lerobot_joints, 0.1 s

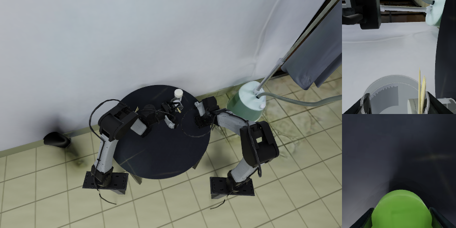R joints 22 96 53 -21 -4 -6, 339 -162 41, 37 22 -90, 49 -87 -2, 48. L joints -34 124 47 74 23 91, 383 -30 106, 54 -84 -5, -3 4 -100, 48. Camera -159 5 962, 50 0 -87, 4 -100 2
{"right_j1.pos": 21.8, "right_j2.pos": 95.9, "right_j3.pos": 52.6, "right_j4.pos": -21.4, "right_j5.pos": -4.1, "right_j6.pos": -6.2, "right_grip.pos": 49, "left_j1.pos": -34.1, "left_j2.pos": 123.8, "left_j3.pos": 46.8, "left_j4.pos": 73.6, "left_j5.pos": 23.0, "left_j6.pos": 91.2, "left_grip.pos": 49}

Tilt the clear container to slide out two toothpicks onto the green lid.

{"right_j1.pos": 21.2, "right_j2.pos": 98.8, "right_j3.pos": 51.6, "right_j4.pos": -19.0, "right_j5.pos": -3.6, "right_j6.pos": -7.2, "right_grip.pos": 44, "left_j1.pos": -34.1, "left_j2.pos": 123.8, "left_j3.pos": 46.8, "left_j4.pos": 73.6, "left_j5.pos": 23.1, "left_j6.pos": 91.2, "left_grip.pos": 44}
